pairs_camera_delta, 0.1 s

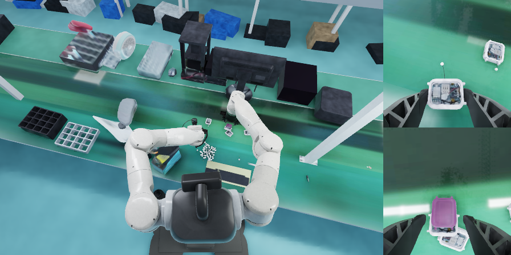R 243 -24 1340, 2 44 90, 93 32 -18, 51. L 22 21 1330, 4 -9 100, 100 -5 -4, 44. Camera 1211, -2 -49 -87

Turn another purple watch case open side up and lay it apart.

R: position x=+0 y=+1 z=+4 rotation rx=-2.0 ry=+1.7 rz=+0.1 grip=+1 | L: position x=-1 y=+3 z=+4 rotation rx=+0.6 ry=-1.9 rz=+0.6 grip=-10
